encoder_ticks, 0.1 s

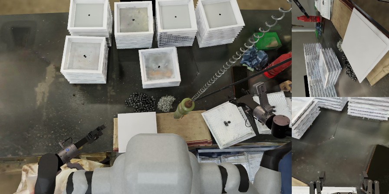R joints -33 35 44 -110 20 35 53, 362 -428 162, 74 33 -59, 39 -92 -2, 71. L joints 70 32 -38 -128 66 -52 8, 213 227 162, 57 -72 -40, -24 31 -92, 69. Camera 45 30 1207, 30 -2 -96, -4 -100 0
1668,2445,2548,796,2279,2450,2656,71,2848,2415,1611,587,2797,1454,2139,69

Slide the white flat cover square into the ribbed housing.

done
